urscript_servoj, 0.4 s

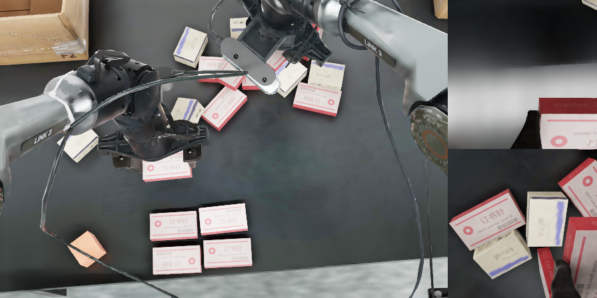R joints 34 123 -94 -8 59 -100, 389 -65 111, 15 -3 -99, 68 72 9, 37. L joints -32 108 -56 -11 45 -28, 236 105 68, -11 -8 -99, 3 -100 8, 68. Camera -3 -1 853, 31 3 -95, -3 -100 -4
servoj([0.5864, 2.1514, -1.6490, -0.1336, 1.0252, -1.7376]) # right
rq_move(159) # right
servoj([-0.5551, 1.8797, -0.9784, -0.1842, 0.7817, -0.4849]) # left
rq_move(81) # left

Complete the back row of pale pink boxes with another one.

servoj([0.5760, 2.1349, -1.6013, -0.1129, 0.9608, -1.5995]) # right
rq_move(176) # right
servoj([-0.6434, 1.9227, -0.9425, -0.1474, 0.7737, -0.6114]) # left
rq_move(100) # left
